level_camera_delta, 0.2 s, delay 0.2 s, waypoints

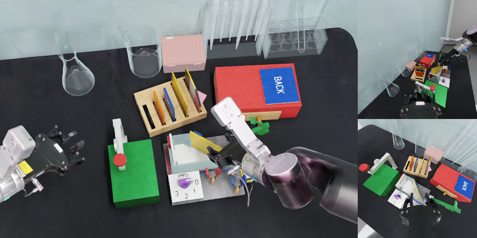R 95 949 376, -38 74 56, 80 -5 60, 43. L -210 851 344, 63 42 65, 66 16 -74, 17. Camera 1084, 0 91 42, 100 0 0

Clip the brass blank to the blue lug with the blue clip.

R541524416508550509501 L500500500501501499501
